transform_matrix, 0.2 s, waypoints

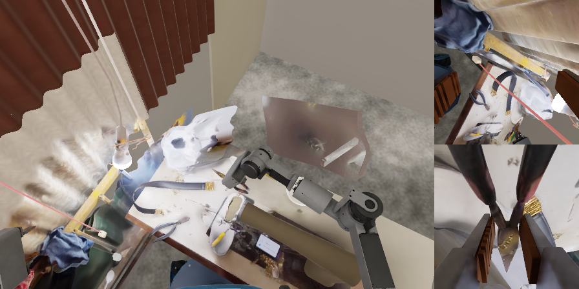R 489 -62 84, 9 40 -91, -82 55 16, 17. L 219 493 362, 55 -3 -84, 84 6 55, 68. Camera 70 -23 1198, 45 0 -89, -4 -100 -2
right matrix: -0.563 -0.822 0.085 0.489 -0.738 0.547 0.396 -0.062 -0.372 0.160 -0.914 0.084; gripper: 0.017
left matrix: -0.036 0.836 0.547 0.219 0.998 0.062 -0.030 0.493 -0.059 0.545 -0.836 0.362; gripper: 0.068

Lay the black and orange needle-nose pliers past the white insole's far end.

right matrix: -0.428 -0.902 0.061 0.486 -0.834 0.420 0.359 -0.113 -0.350 0.103 -0.931 0.075; gripper: 0.000
